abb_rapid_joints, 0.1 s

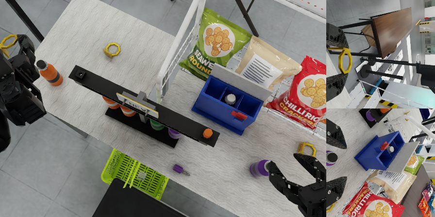R joints -82 -90 90 -135 -82 36 -2, 416 -205 209, 51 49 -71, 70 -72 1, 61. L joints 90 77 58 -139 89 -31 87, 357 555 261, 49 76 -43, 85 -52 6, 52. Camera 208 27 975, 23 12 -96, 46 -89 0
T_ROB_R: MoveAbsJ [-81.9,-89.5,90.5,-134.5,-82.1,35.7,-2.0], vmax, fine, tool0;
T_ROB_R: g_MoveTo 61.2;
T_ROB_L: MoveAbsJ [89.6,77.1,58.1,-138.8,89.4,-30.7,86.7], vmax, fine, tool0;
T_ROB_L: g_MoveTo 52.3;

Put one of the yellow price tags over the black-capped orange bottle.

T_ROB_R: g_MoveTo 62.0;
T_ROB_L: MoveAbsJ [84.5,78.3,44.4,-137.8,76.0,-34.9,90.0], vmax, fine, tool0;
T_ROB_L: g_MoveTo 42.0;
